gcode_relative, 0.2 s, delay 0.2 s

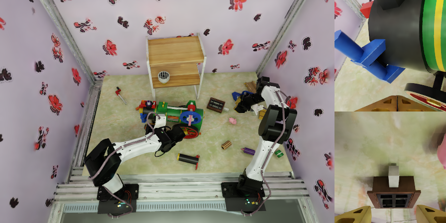R 443 -350 78, 23 45 -86, -90 44 -1, 37. L 290 146 152, 78 46 -42, 23 -84 -49, 0. Camera -129 44 961, 53 1 -85, -1 -100 -2

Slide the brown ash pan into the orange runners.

T1 G91 G1 X-2.2 Y7.4 Z-13.3 A1.0 B1.2 C0.2 S38.2
